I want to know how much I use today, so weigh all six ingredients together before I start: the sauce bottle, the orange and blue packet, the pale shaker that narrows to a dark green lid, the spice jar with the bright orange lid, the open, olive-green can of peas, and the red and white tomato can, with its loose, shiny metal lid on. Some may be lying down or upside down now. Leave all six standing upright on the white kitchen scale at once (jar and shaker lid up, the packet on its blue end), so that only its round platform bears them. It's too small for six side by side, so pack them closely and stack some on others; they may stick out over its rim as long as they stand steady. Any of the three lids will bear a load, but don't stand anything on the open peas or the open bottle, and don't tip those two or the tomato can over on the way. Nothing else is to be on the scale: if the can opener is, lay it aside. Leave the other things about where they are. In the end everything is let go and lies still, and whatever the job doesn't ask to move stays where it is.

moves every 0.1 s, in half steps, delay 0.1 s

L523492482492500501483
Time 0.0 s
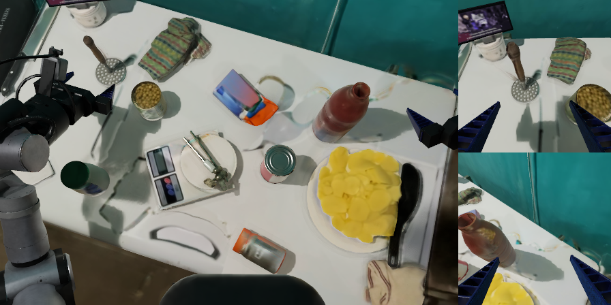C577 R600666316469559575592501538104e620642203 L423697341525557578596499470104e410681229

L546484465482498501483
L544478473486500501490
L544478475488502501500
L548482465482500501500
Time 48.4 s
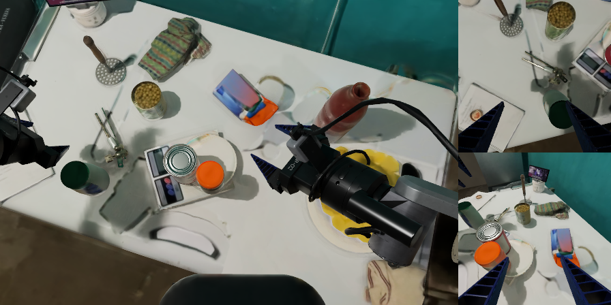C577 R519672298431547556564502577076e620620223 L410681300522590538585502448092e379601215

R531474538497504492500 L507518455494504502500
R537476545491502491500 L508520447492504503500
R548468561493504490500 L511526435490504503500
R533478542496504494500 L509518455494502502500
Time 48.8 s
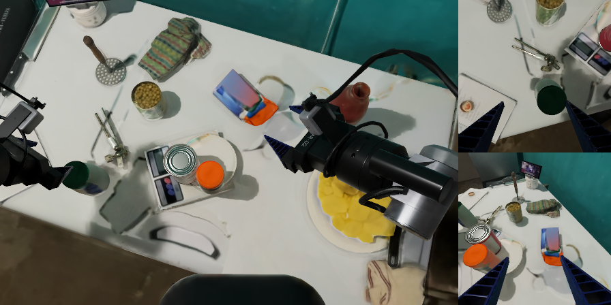C577 R527666308436554554565501576076e618614226 L412685289520592533584501445092e381595210

R531484540495504492500 L507514463496502502500e511476489
R537486547491502491500 L505514462496504502500e513474487
R546480561491504491500 L507518453494504502500
R531484542496504494500 L506514470
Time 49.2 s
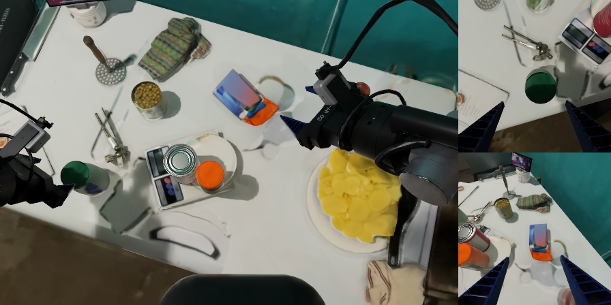C577 R535664317441562552566501575076e617615230 L413687281519593530582501443092e383591207

R531490542496504494500 L503506486
R540498549491502491500 L500502496
R548496561491504491500
R531496540494504494500
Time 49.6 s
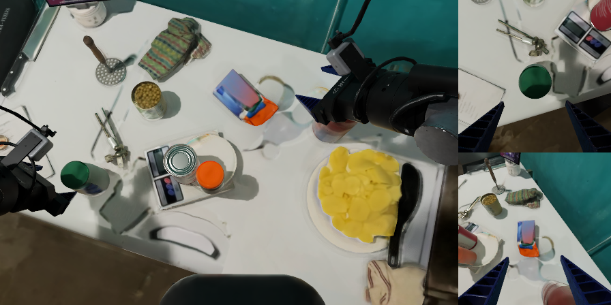C577 R541663325445567550567500574076e614618236 L413688280519594529582501443092e383590206

R531502540494504494500
R537508545491504491500e473520542
R542508549491506491500
R531502540494504494500
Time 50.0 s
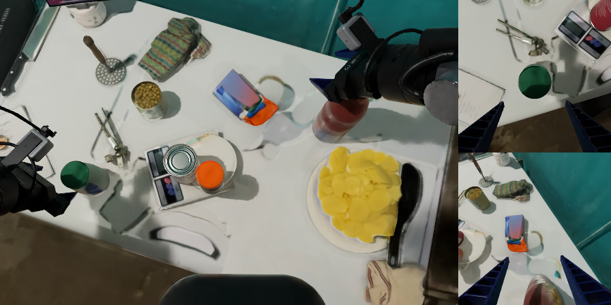C577 R549664335451573547569500572076e609621245 L413688279519594529582501443092e383590206

R526502534496502494500
R522504527496502496500
R518502523496502496500
R515504517
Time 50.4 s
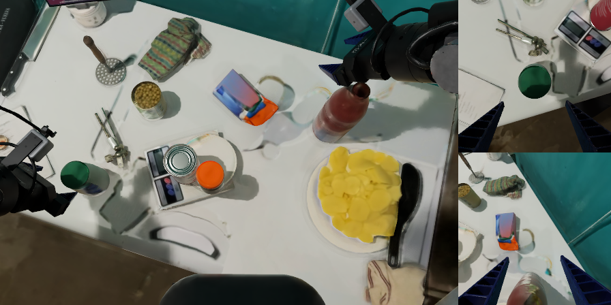C577 R553664340453576545570500572076e605622250 L413688279519594529582501443092e383590206

R511502513498502498500
R513504511
R509502511498500498500
R511502509
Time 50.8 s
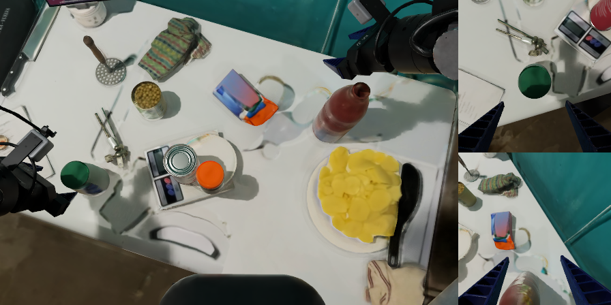C577 R556665343455578544570500571076e603621252 L413688279519594529582501443092e383590206

R509502511498502498500
R509502507
hold
hold
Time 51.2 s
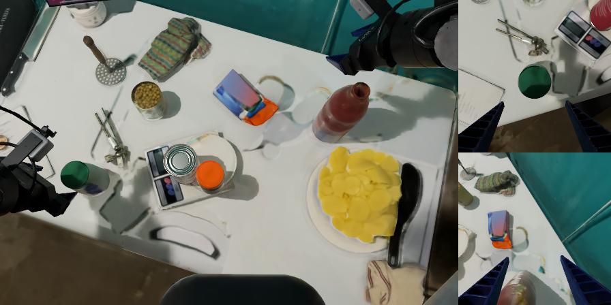C577 R557665344456578544571500571076e601621254 L413688279519594529582501443092e383591206

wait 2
L507528508
L511558515498498500500
L513542509
L507532512
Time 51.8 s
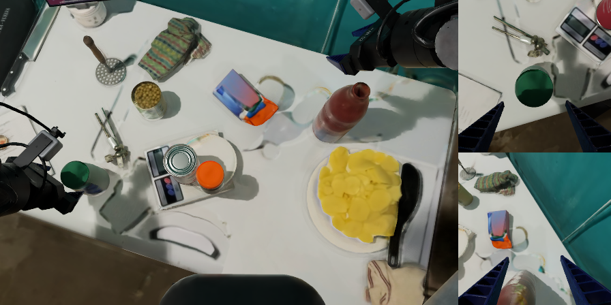C577 R557665344456578544571500571076e601621254 L415695281519594528583500444092e381595210

L505538516
L509542511
L507532510
L504526506
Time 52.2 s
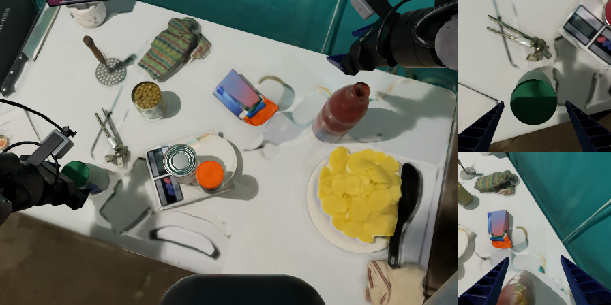C577 R557665344456578544571500571076e601621254 L416702283519594529583500444092e379602214

L502522506
L502518506
L500516506
L500514504
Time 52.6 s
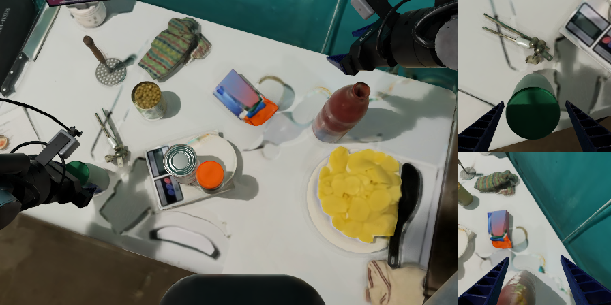C577 R557665344456578544571500571076e601621254 L417706285519594529583500444092e378606217

L500514504
L500514504
L500512502
L500506502
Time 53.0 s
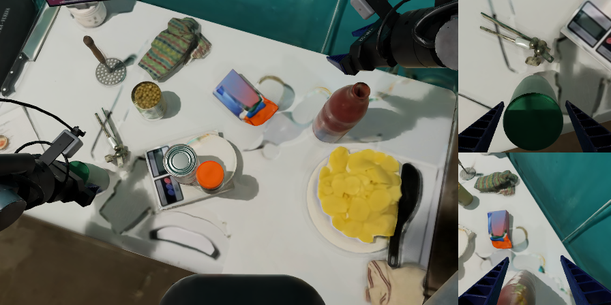C577 R557665344456578544571500571076e601621254 L418709285519594529583500444092e377608218

hold
hold
hold
L498500502500498500460
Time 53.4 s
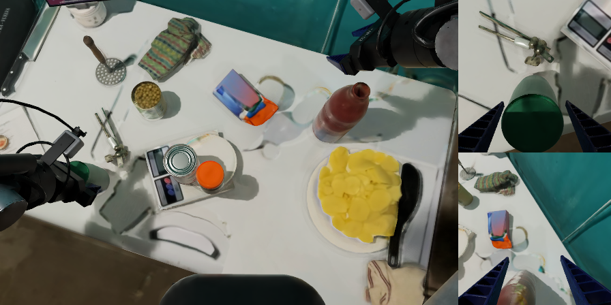C577 R557665344456578544571500571076e601621254 L418709285519594528583500444092e377609218

L498498500500500500460
L500498500500500500460
L500500500500500500460
L500500502500500500460
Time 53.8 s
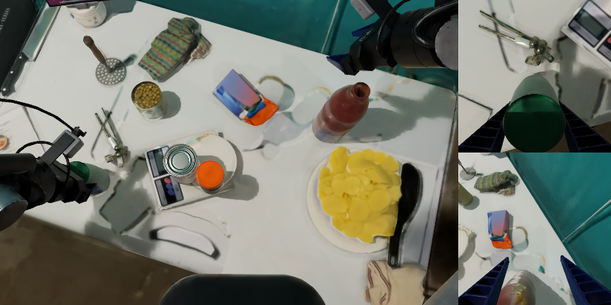C577 R557665344456578544571500571076e601621254 L418709285519594528583500444067e377609218

L500498502500500500460
L498468500
L498438500
L501416510
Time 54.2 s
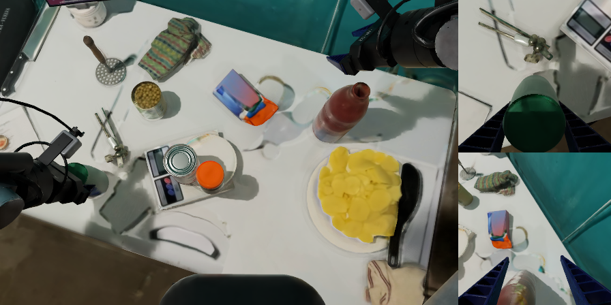C577 R557665344456578544571500571076e601621254 L417706284519594527583499445067e378607217

L503414508
L500448506
L500480506
L502496502
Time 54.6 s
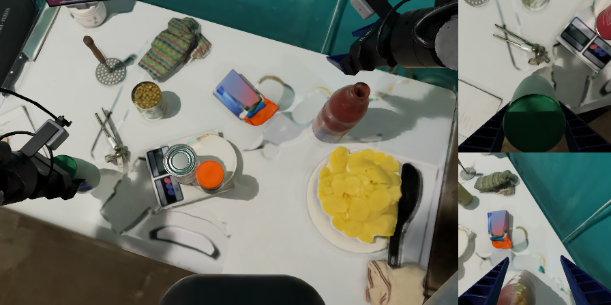C577 R557665344456578544571500571076e601621254 L417694285519594528583500445067e379599214

L502496502
L502496502
L502496504
L502496504
L502496504
L502496504
L502496504
L502496504
L502496504
L502496504
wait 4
L523482512
L544466527
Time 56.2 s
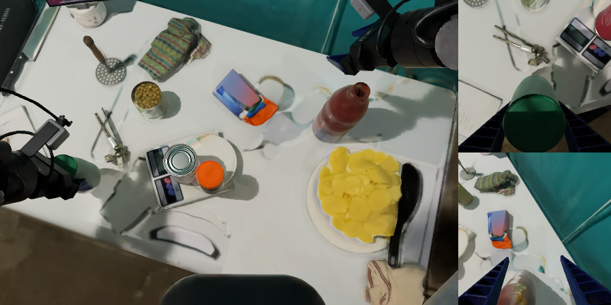C577 R557665344456578544571500571076e601621254 L418693285519594528583500444067e379601215

L565448543
L572440549502502500490
L580434554504504500490
L580432554
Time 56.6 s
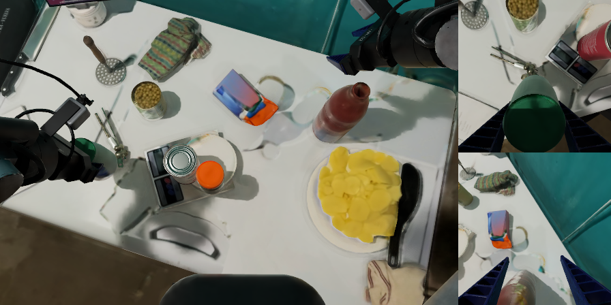C577 R557665344456578544571500571076e601621254 L433681294519594527583500444067e380612229

L584434552
L584436552502504498490
L575452539
L566466529
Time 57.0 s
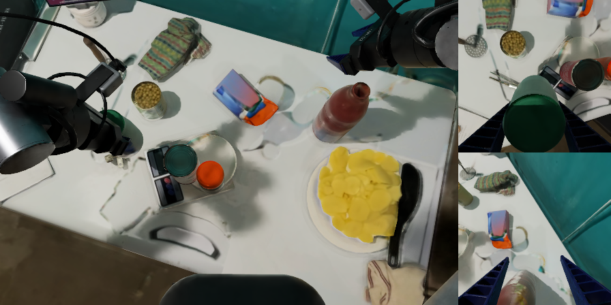C577 R557665344456578544571500571076e601621254 L450669304520594528581499442067e389618247

L562474522
L539482515
L541490511
L555492510500500502490
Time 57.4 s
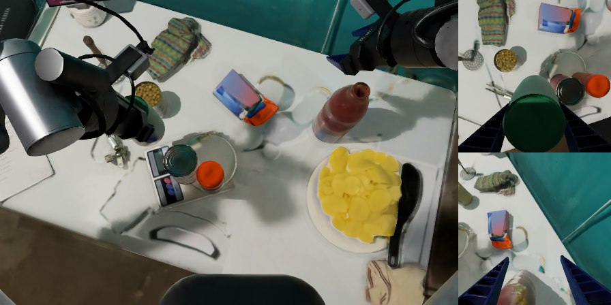C577 R557665344456578544571500571076e601621254 L460665307520594528582500442067e398618256

L571490509
L543492507
L544500501e527480514
L558506498500502500490e535480520
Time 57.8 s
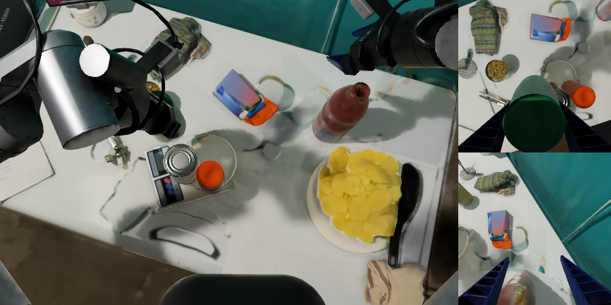C577 R557665344456578544571500571076e601621254 L471664308520594528581500442067e406617262

L572508495
L544504499
L544508497
L556514494
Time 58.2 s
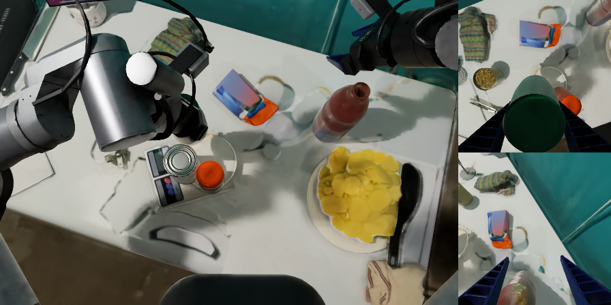C577 R557665344456578544571500571076e601621254 L482665308521594528580500440067e413615266

L569518487
L544510495e531486510
L544512495e531486508
L554516494500500502490
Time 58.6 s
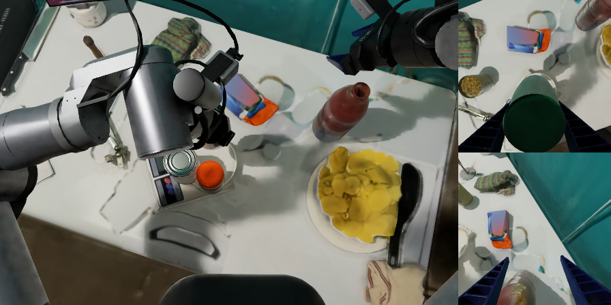C577 R557665344456578544571500571076e601621254 L495668306520594528581500441067e423615270

L569520487
L542512495
L524532496502502500490
L522554494
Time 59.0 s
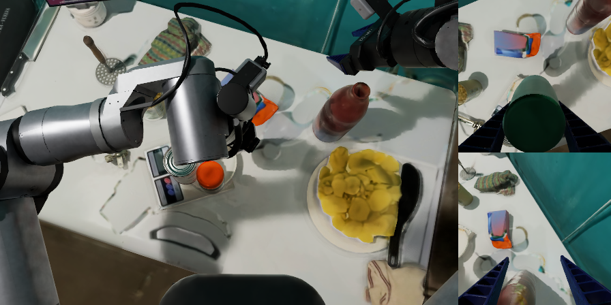C577 R557665344456578544571500571076e601621254 L505672305521594529580501440067e430616272

L525570482
L509570485
L493570488
L485564491
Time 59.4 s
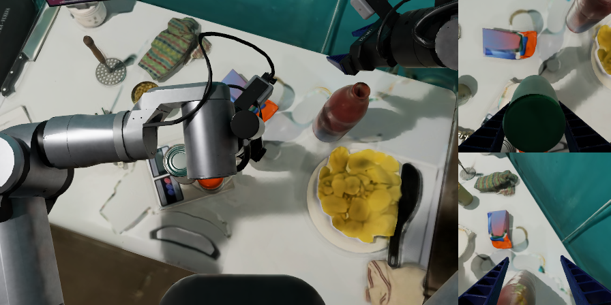C577 R557665344456578544571500571076e601621254 L508684302521594528579501439067e432621272

L490542495
L487532493
L488530495
L485532493
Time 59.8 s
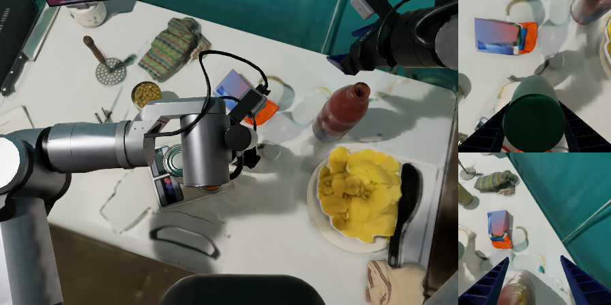C577 R557665344456578544571500571076e601621254 L506692301521594528579501439067e429625272

L489524493
L492520495
L494512498
L494512498
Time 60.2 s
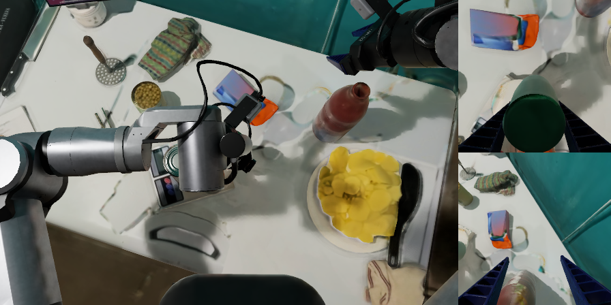C577 R557665344456578544571500571076e601621254 L504697300521594528579501439067e427628272

L494514498
L492518497e492520497
L492518497e492520497
L496512496
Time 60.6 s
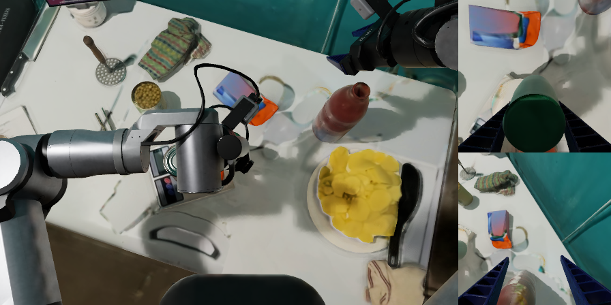C577 R557665344456578544571500571076e601621254 L503699300521594528580501439067e426630271

L500504496
hold
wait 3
L498502500500500500516
L498502500500500500516
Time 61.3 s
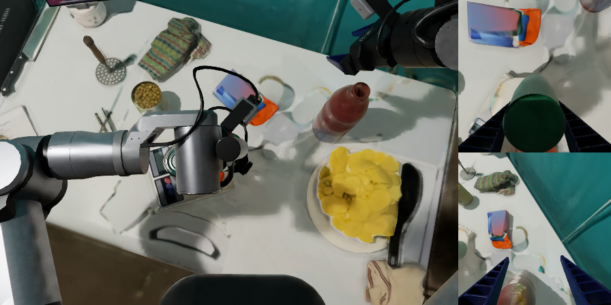C577 R557665344456578544571500571076e601621254 L503699299521594528579501439068e426631271

L500502500498500500514
hold
hold
hold
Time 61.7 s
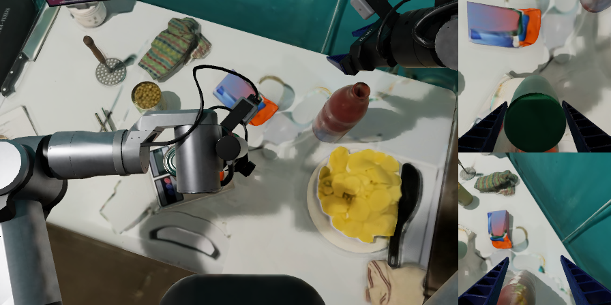C577 R557665344456578544571500571076e602621254 L503700299521594528579500439082e426631271

hold
R512494475502502500526 L493474490
R526488448504504502526 L487448483
R525490452504504502515 L487448491
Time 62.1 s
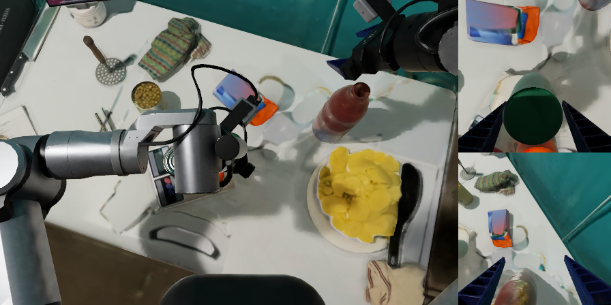C577 R560664340456577546572500569100e606620249 L502695297521594526579500439082e424629271

R521492450504504504500 L474456500504502498500
R524488440504504506500 L458456503
R534486435504506504500 L450454506506500498500
R517494459 L470472502
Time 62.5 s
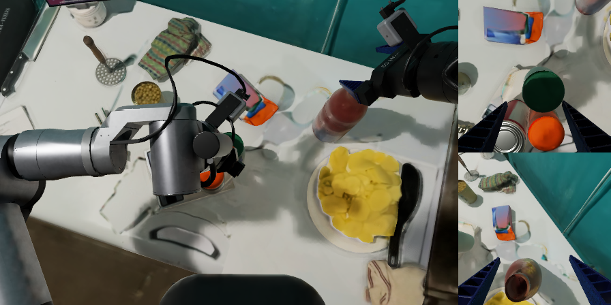C577 R566661329456574550575500566102e614615235 L495686298523593529579500439082e417624268

R519496457502502502500 L463488511504502498500
R524492442504504504500 L443496520504504496500
R536490435504506502500 L432496527504502496500
R519500457 L459500515e462512479
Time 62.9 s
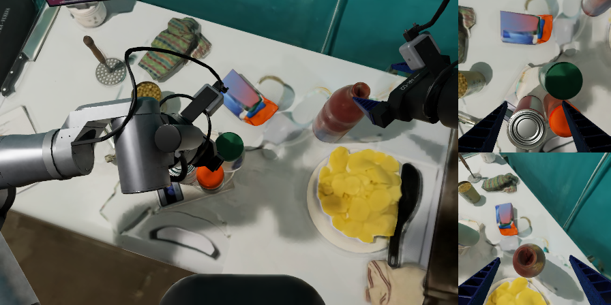C577 R571658318455571554577500564102e618606221 L485684301526592531577500437082e407623263

R518524467502504500500 L457500517504500498500e462512475
R517542461504504504500 L443498522506502496500
R527558450500506502500 L430498529506502496500
R516560467 L432498527506502496500
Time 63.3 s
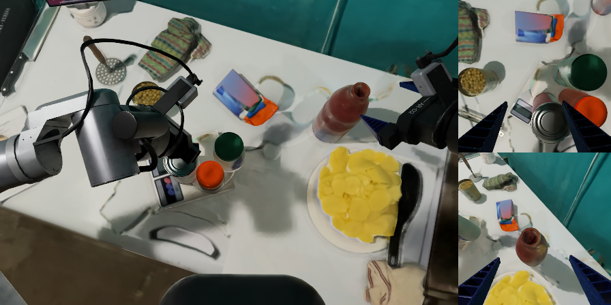C577 R574664311456569557579499562102e616596212 L474683306529590533576500435082e398623256

R505558486 L430498529506500494500
R498556494 L432498529506500494500
R498534494 L430500529506500496500
R498514494 L430500527506502496500
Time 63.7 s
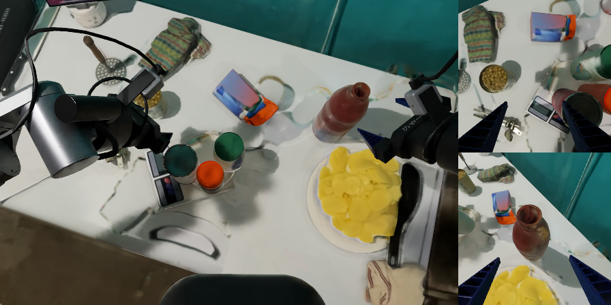C577 R575674310456569557579500561102e616596211 L461682312533587537574500433082e389622247

L430498529504500496500
L430498529504500496500e477504466
L430498531506500496500e480504467
L428500529506500494500
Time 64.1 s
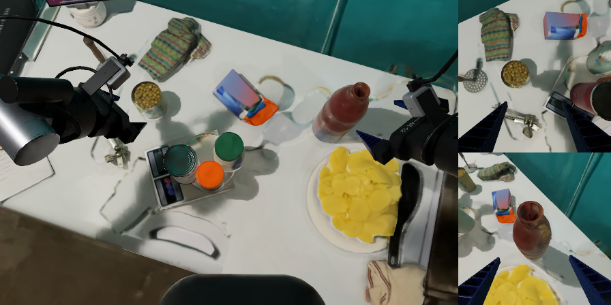C577 R575674310456569557579499561102e616596211 L448682317537584539573500431082e384621240

L428498529506500496500
L432498527504500496500
L442498524504500496500
L451500520
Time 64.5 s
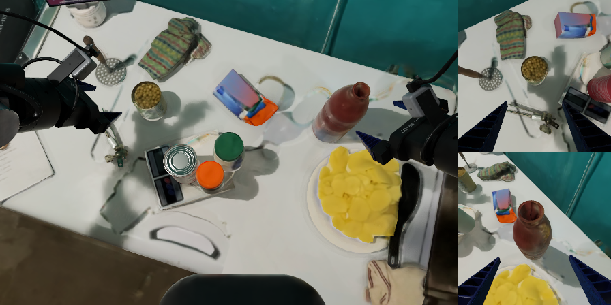C577 R575674309456569557579500561102e616596211 L436681322541581541571500430082e381621236

L463500515502498498500
L469498512504500498500
L471500510
L476500508
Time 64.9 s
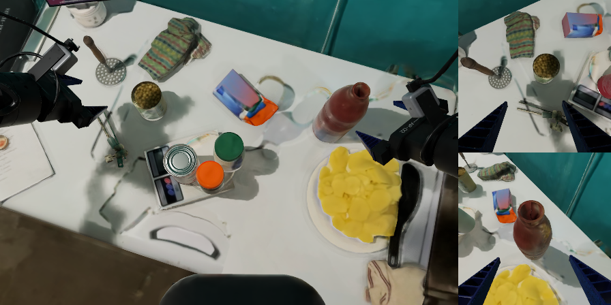C577 R575674309456569557579500561102e616596211 L429681325542580543571500429082e381622235

L482500505500500498500
L484500505
L484502505
L488500505502500500500
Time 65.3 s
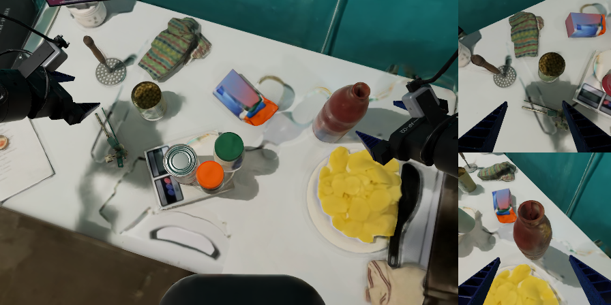C577 R575674309456569557579500561102e616596211 L425681327543579543571500430082e381622234

L488500505
L490500501
L494500500
hold
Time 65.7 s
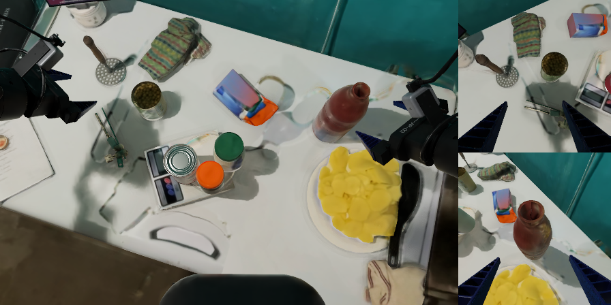C577 R575674309456569557579500561102e617598212 L424681328543578544571501429082e381622234

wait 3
R485520517500498500500
R470542532500496500500
R478528524
R484520523
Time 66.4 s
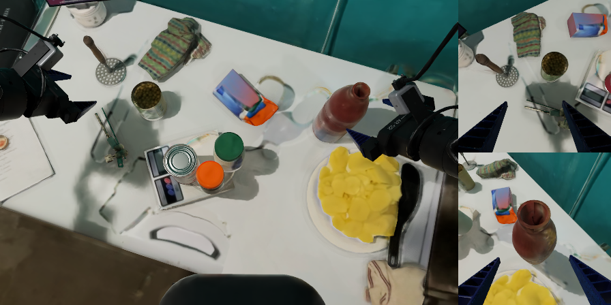C577 R572679313455570556578500563102e618603215 L424681328543579544571501429082e381622234

R484526529500498500500
R478526526
R488518523
R487516517
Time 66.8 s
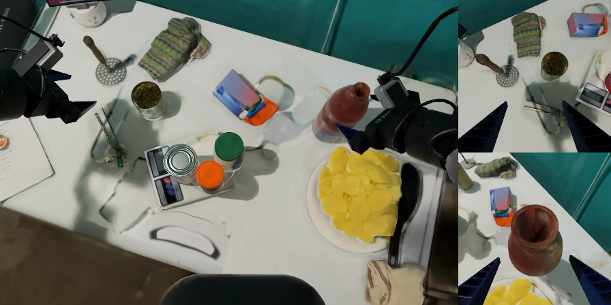C577 R568685317454570555577500564102e619612220 L424681328543579544571501429082e381622234

R491512515
R493510515
R495508512
R495508510
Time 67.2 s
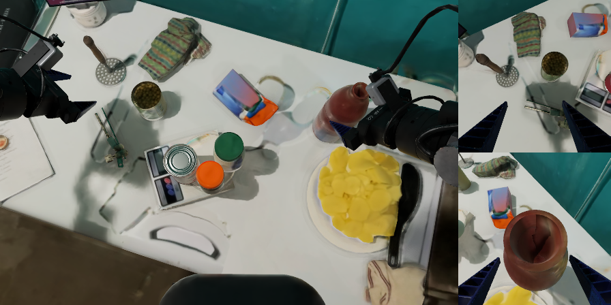C577 R566688320454570555577500564102e619616223 L424681328543579544571501429082e381622234

R495508510
R495508510
R497506508
R498502506
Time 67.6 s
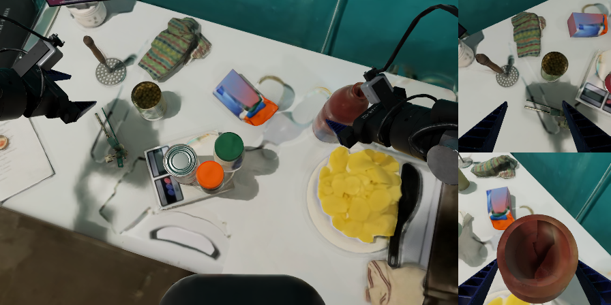C577 R565690321454570555577500564102e619618225 L424681328543579544571501429082e381622234

R500500504
R502498504
R502498504
hold
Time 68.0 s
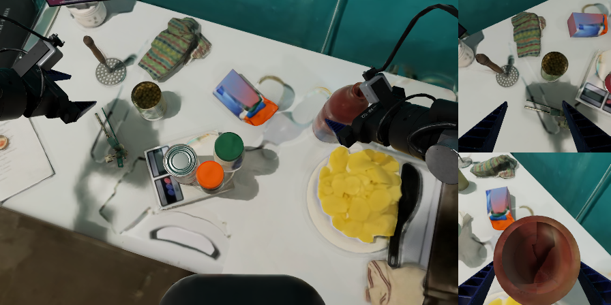C577 R564690321454570555577500564102e619619225 L424681328543579544571501429082e381622234

hold
hold
R500498502502500500460
R500498502502500500460
R500500500500500500460
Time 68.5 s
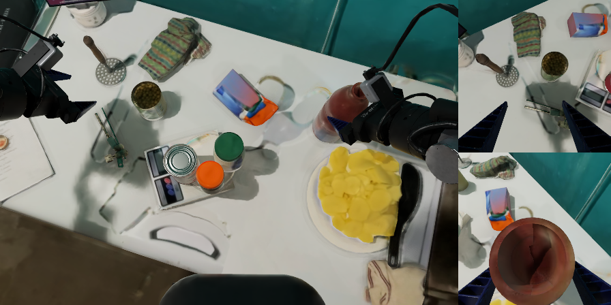C577 R565690322454569556577500564087e619619225 L424681328543579544571501429082e381622234

R500502498498500500460
R500500498500500500460
R500502498500500500460
R500470498
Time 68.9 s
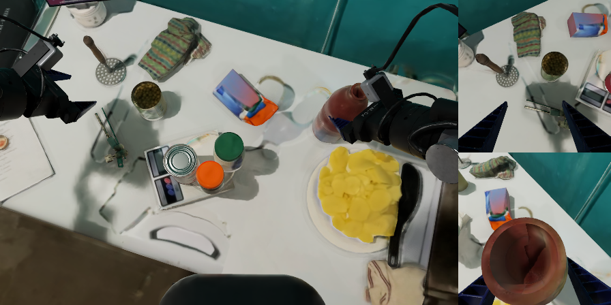C577 R565689322454569556577500563084e619618225 L424681328543579544571501429082e381622234

R500440498
R498412506
R495394516506500500490
R495430512506500500490
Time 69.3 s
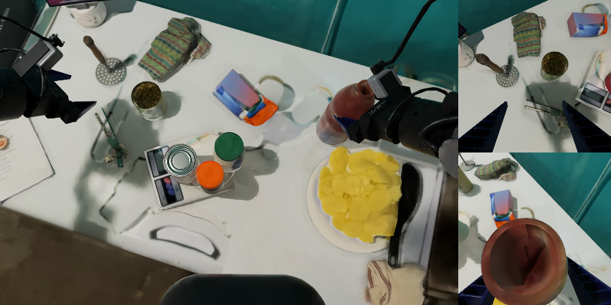C577 R565680320455571553577502563084e619614224 L424681328543579544571501429082e381622234

R497466512506500502490
R499486508
R498488506
R499488508
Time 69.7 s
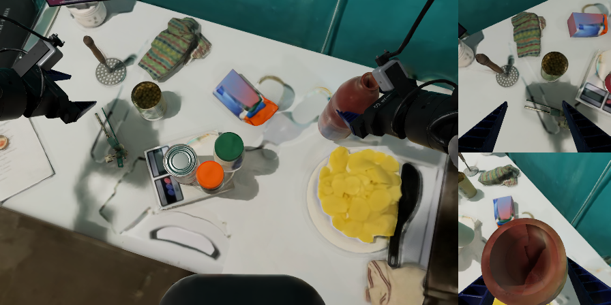C577 R565676320455571554577501564084e619612224 L424681328543579544571501429082e381622234

R499486508
R499486508
R499486508
R499486508
R499486508
R499488508
R500492504
R500494504
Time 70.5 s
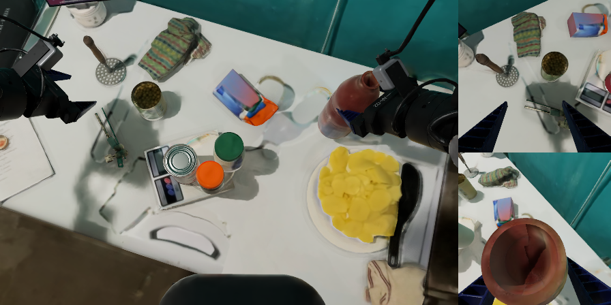C577 R565675321454570555577501564084e619612223 L424681328543579544571501429082e381622234

R500494504
R500496502
R500496502
R500496502
R500496502
R500496502
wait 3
R473498512
R445496522
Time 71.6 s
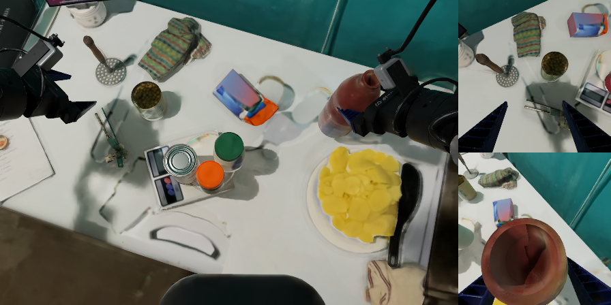C577 R564674323456570556578500563084e618613226 L424681328543579544571501429082e381622234

R425494523
R425496521
R435498521
R433498521
